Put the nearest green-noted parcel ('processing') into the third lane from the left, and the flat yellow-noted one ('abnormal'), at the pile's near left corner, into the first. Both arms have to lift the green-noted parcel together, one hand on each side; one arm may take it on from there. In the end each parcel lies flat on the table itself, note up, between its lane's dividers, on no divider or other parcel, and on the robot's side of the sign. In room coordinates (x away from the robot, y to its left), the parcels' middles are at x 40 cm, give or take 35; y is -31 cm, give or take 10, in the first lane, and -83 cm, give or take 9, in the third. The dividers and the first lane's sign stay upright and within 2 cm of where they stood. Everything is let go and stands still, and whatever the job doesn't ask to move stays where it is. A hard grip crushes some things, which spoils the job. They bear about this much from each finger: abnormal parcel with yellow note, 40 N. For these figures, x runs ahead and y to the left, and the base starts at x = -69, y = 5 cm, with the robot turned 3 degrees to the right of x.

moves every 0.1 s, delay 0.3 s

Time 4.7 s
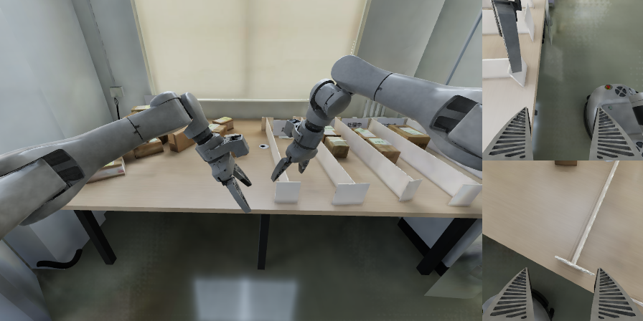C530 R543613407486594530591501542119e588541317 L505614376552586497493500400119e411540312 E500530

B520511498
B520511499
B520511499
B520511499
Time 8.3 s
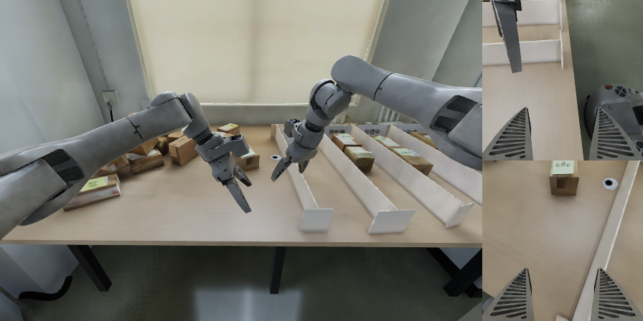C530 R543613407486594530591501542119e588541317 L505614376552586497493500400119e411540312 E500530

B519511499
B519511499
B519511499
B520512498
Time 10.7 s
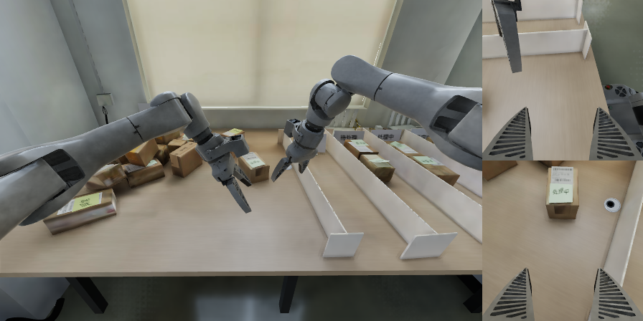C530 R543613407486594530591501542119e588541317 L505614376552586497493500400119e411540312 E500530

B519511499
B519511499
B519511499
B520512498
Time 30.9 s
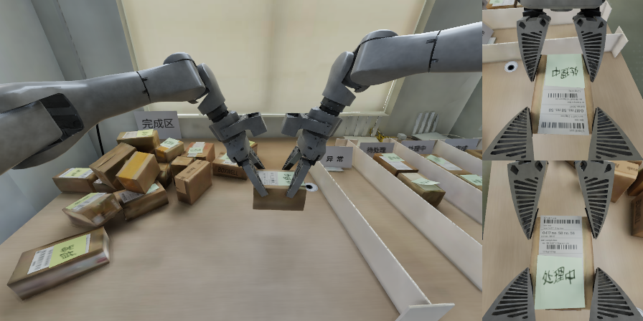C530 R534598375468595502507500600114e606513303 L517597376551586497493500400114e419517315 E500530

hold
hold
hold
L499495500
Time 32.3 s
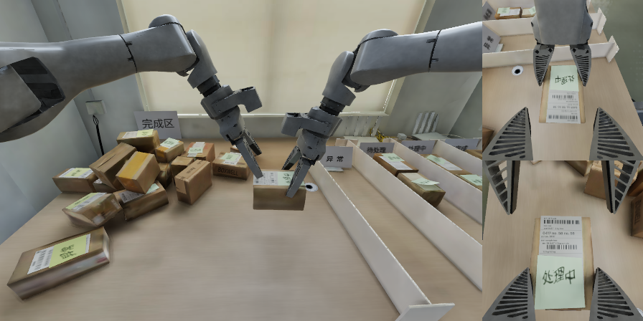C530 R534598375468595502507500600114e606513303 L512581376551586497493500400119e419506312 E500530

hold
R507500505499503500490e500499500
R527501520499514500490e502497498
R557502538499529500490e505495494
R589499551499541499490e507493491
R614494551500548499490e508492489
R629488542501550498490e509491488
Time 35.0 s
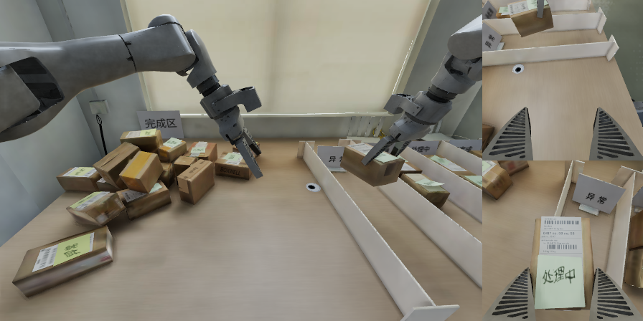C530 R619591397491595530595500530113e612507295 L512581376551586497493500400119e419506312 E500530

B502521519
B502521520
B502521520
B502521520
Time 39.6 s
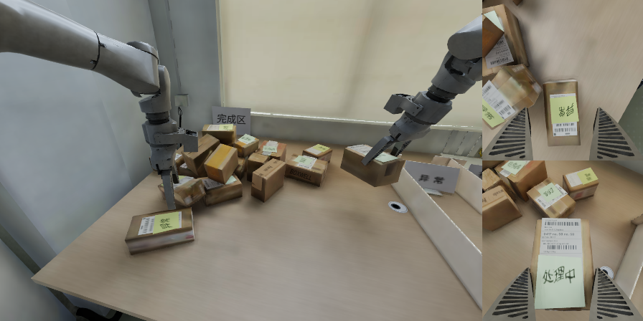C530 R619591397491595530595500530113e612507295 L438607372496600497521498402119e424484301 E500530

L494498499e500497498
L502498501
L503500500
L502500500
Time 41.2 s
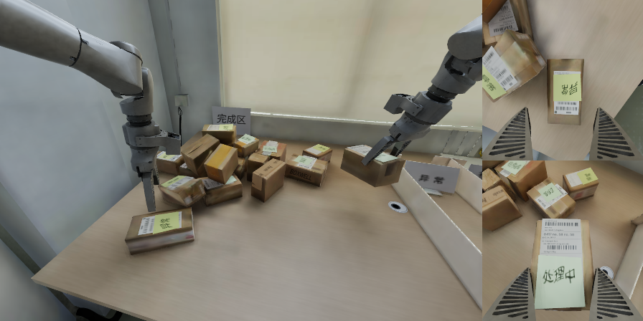C530 R619591397491595530595500530113e612507295 L429608371492600499526501403119e423482299 E500530

L499515497499500501500
L498515497
L498516497
L498517497
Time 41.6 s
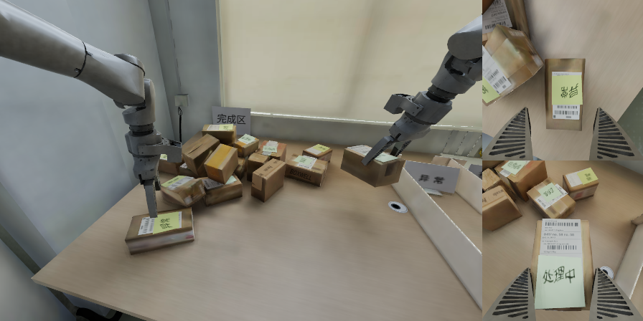C530 R619591397491595530595500530112e612507295 L429615371492600499525501403119e423485301 E500530

L498517497
L497515497
L497515497
L497516497
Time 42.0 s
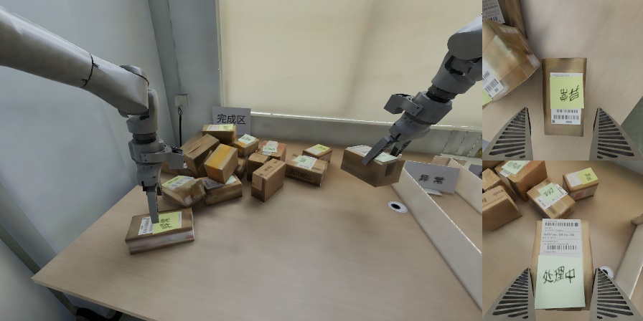C530 R619591397491595530595500530112e612507295 L429620370491600499524501403119e423488303 E500530

L498517497
L498517497
L497517497
L497514497
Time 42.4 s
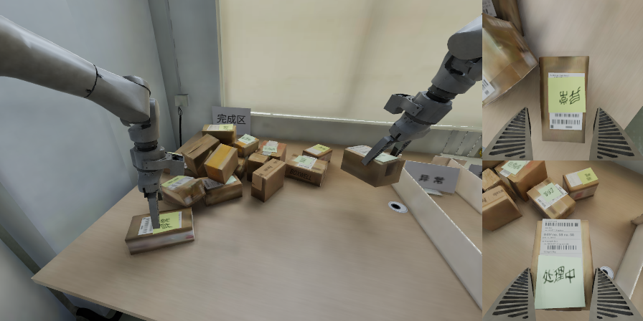C530 R619591397491595530595500530112e612507295 L429625370491600499525501403119e423490305 E500530

L498513498
L498514499
L497515499
L498514499
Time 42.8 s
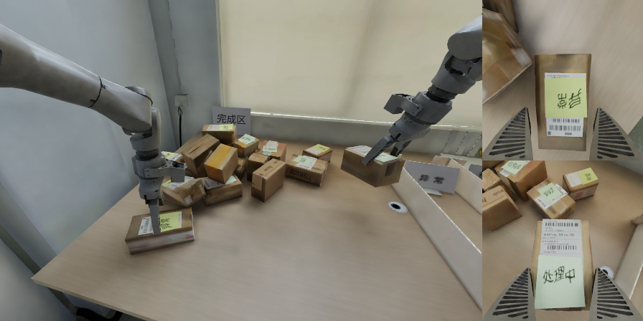C530 R619591397491595530595500530112e612507295 L428631369491600498525501403119e422493307 E500530

L498513499
L498513499
L498512500
L498511500
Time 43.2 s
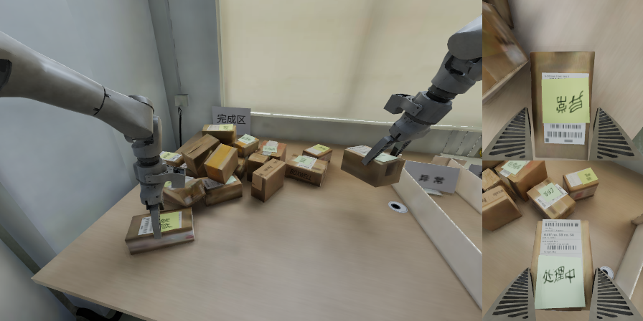C530 R619591397491595530595500530112e612507295 L428636369491600498525500403119e422496308 E500530

L498508500
L499506499
L499504499
L499502499
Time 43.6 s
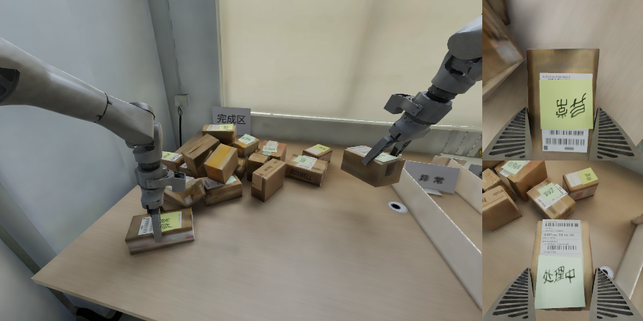C530 R619591397491595530595500530112e612507295 L427640369491600498525501403119e422498310 E500530

L499501499499500500494
L499501499499500500494
L499501499500500500488
L499501499500500500488
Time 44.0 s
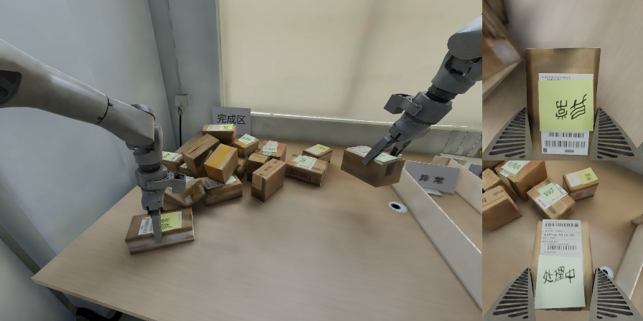C530 R619591397491595530595500530112e612507295 L427641369491600498525500403118e422499310 E500530

L499501499499500500488
L499501499499500500494
L499501499500500500494
L499499498500501501494
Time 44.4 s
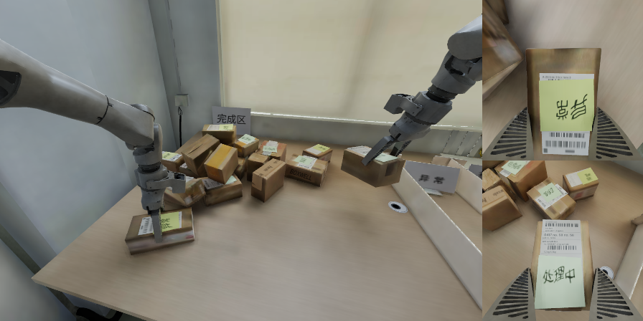C530 R619591397491595530595500530112e612507295 L427641369492600498525500403114e422499310 E500530

L498497497500501501504
L496496492
L494495489
L494495490
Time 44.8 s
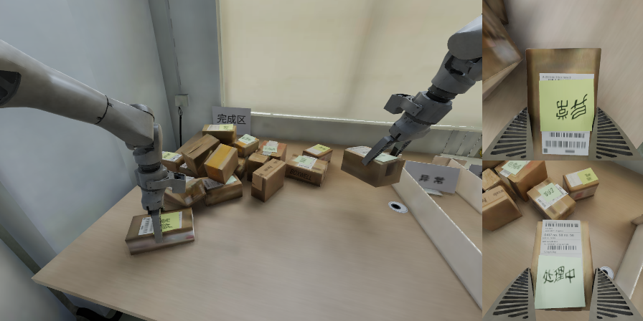C530 R619591397491595530595500530112e612507295 L428641369492600498524500403114e421498309 E500530

L495495490
L494496488
L494496486
L495496489
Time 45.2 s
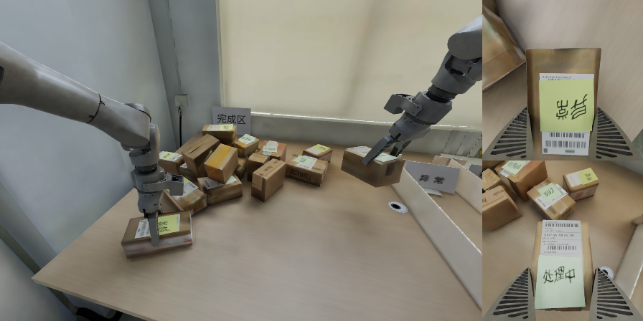C530 R619591397491595530595500530112e612507295 L427639364491600498524500403114e419496307 E500530

L495490487
L493484483
L495469487
L496457493
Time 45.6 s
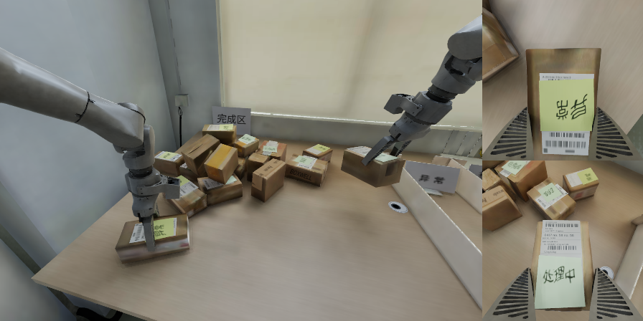C530 R619591397491595530595500530112e612507295 L425638359491600498524500403114e416492303 E500530

L497447499
L497442502
L497439505
L496438505
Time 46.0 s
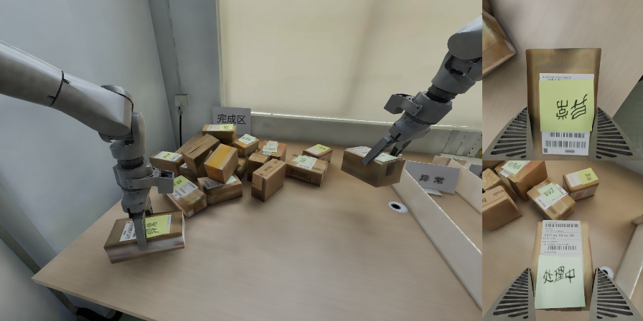C530 R619591397491595530595500530112e612507295 L425626354492600497524499403114e414485296 E500530

L496462505e499488485
L497485505e497498495
L496499501
L496500500
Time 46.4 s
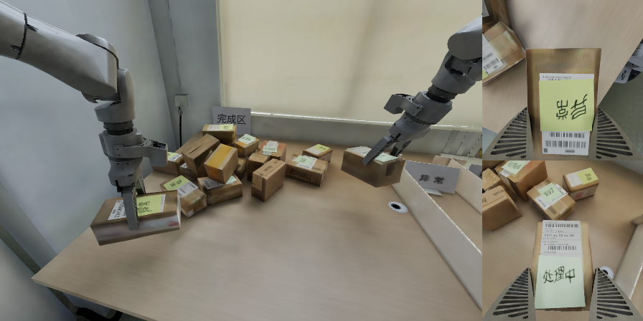C530 R619591397491595530595500530112e612507295 L425603354491600498524500403114e414476287 E500530

L496500500
L496500500
L497500500
hold
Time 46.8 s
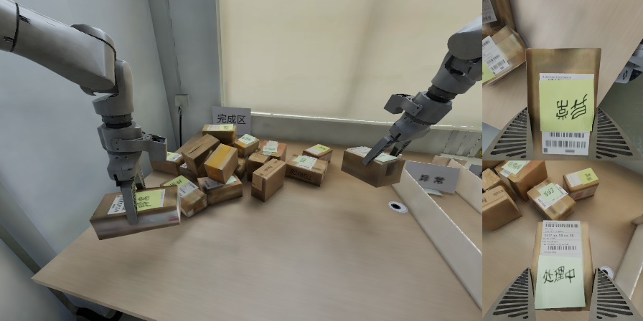C530 R619591397491595530595500530112e612507295 L425603354491600498524500403114e414475286 E500530

hold
hold
hold
B498497497
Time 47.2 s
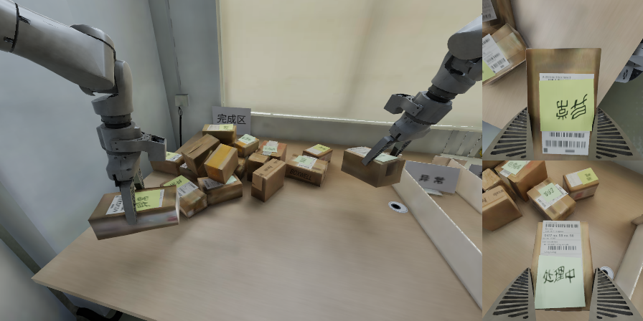C530 R619591397491595530595500530112e613507295 L424603354491600498524500403114e414475286 E500530

B497493494
B496488492
B496483491
B495480490
B495479489
B495478489
B495478490
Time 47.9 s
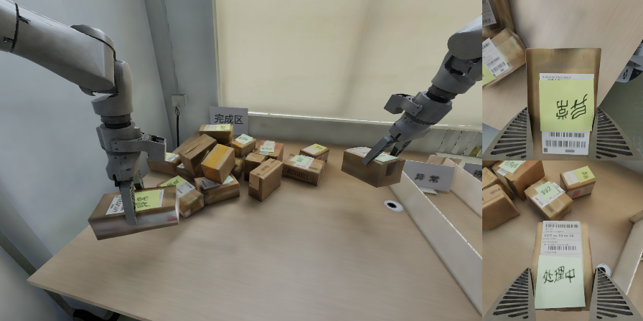C530 R619591397491595530595500530112e612507295 L424603354491600498524500403114e414475286 E500530

B495478490
B495478490
B495479490
B495479489
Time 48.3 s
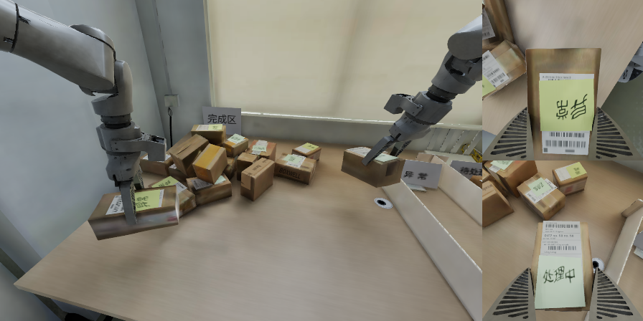C530 R619591397491595530595500530112e612507295 L424603354491600498524500403114e414475286 E500530

B495479489
B495479490
B495478490
B495478490
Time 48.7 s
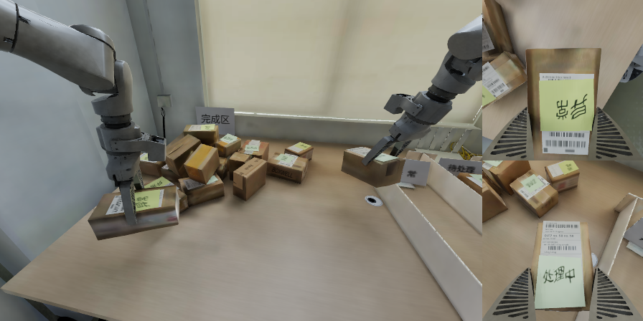C530 R619591397491595530595500530111e612507295 L424603354491600498524500403114e414475286 E500530

B495478490
B495478490
B495478490
B494478490
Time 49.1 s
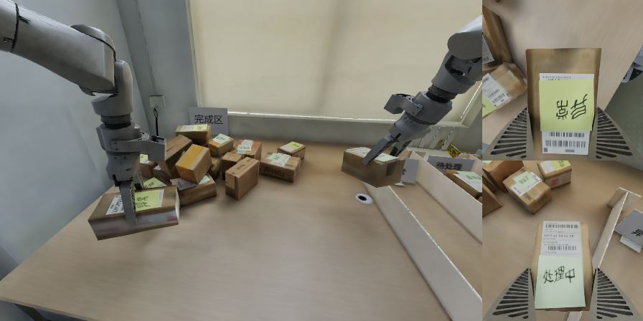C530 R619591397491595530595500530111e612507295 L424603354491600498524500403114e414475286 E500530

B494478489
B494479489
B495479489
B495479490
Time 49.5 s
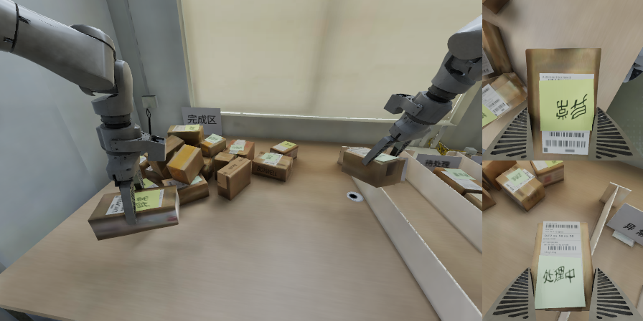C530 R619591397491595530595500530111e612507295 L424603354491600498524500403114e414475286 E500530

B495479490
B495478490
B495478490
B495478490
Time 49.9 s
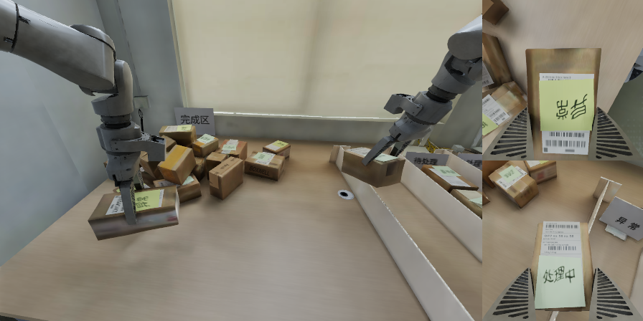C530 R619591397491595530595500530111e612507295 L424603354491600498524500403114e414475286 E500530

B494478489
B494478489
B494478490
B495478490
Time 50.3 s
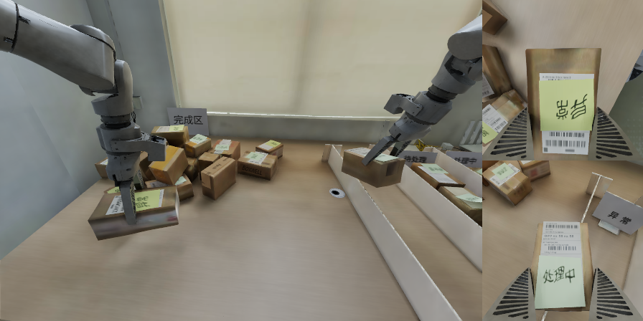C530 R619591397491595530595500530111e612507295 L424603354491600498524500403114e414475286 E500530

B495478490
B495478490
B495478490
B495479490
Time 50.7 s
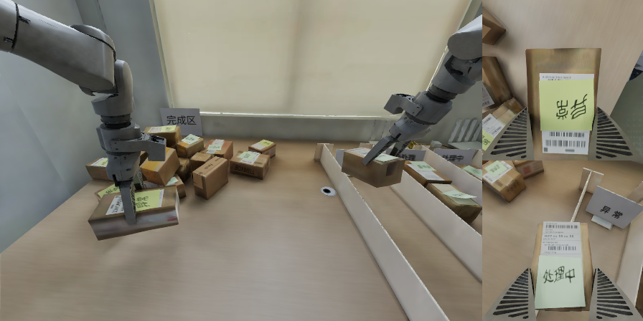C530 R619591397491595530595500530111e612507295 L424603354491600498524500403114e414475286 E500530

B495479489
B495479489
B495478489
B495478490
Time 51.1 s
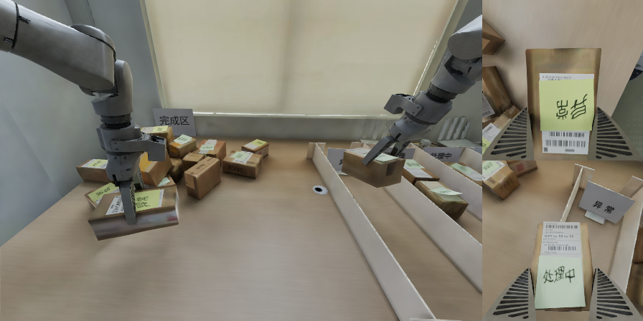C530 R619591397491595530595500530111e612507295 L424603354491600498524500403114e414475286 E500530

B494478490
B494478490
B494478490
B495478490
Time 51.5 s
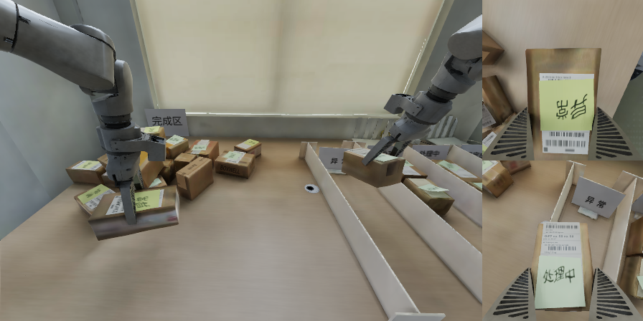C530 R619591397491595530595500530111e612507295 L424603354491600498524500403114e414475286 E500530

B495478490
B495478490
B495478489
B495478489
